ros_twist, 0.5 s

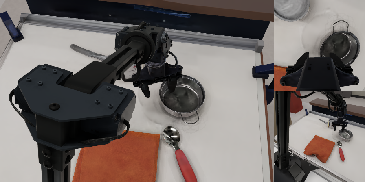R 354 -93 61, 4 -11 -99, 31 -94 11, 41. Camera -21 -105 596, 56 9 -83, 15 -99 0

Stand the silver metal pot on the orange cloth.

twist: {linear: {x: 0.003, y: -0.012, z: -0.066}, angular: {x: -0.01, y: -0.01, z: 0.01}}
gripper: {position: 0.042}
